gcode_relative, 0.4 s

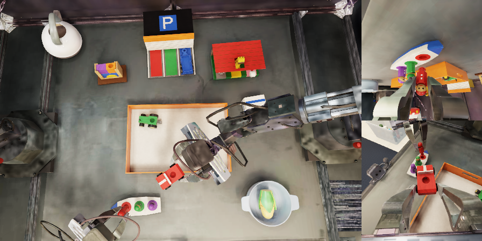R -103 -2 138, -43 72 -55, 86 51 0, 42. L -207 156 67, 56 -49 -66, 70 71 6, 17. Camera -108 -17 725, 22 1 -98, -4 -100 -2

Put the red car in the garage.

T1 G91 G1 X-0.5 Y0.4 Z-0.3 A0.0 B0.0 C0.0 S31.2
T2 G91 G1 X-0.4 Y1.7 Z-10.2 A0.7 B-1.1 C-0.4 S2.4
